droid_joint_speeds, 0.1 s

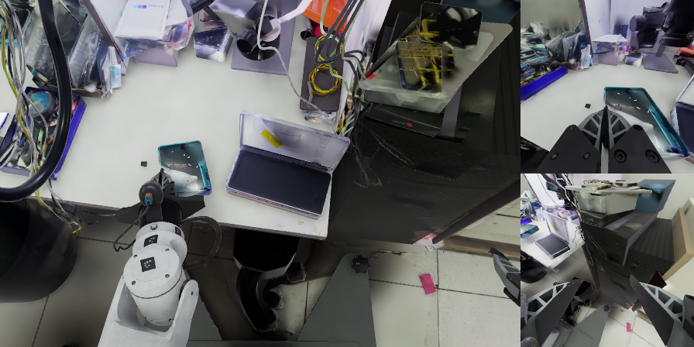R joints -124 -79 153 -120 -1 27 81, 253 -405 140, 75 31 -58, 37 -93 -2, 82. L joints 121 -88 -78 -123 -9 28 26, 395 191 64, 86 18 -48, 20 -98 0, 2. Camera 113 0 800, 36 0 -93, 1 -100 0

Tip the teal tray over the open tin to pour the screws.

[0.00, 0.00, 0.00, 0.00, 0.00, 0.00, 0.00, 0.00, 0.05, 0.21, -0.04, -0.15, -0.08, 0.10, -0.27, 1.00]
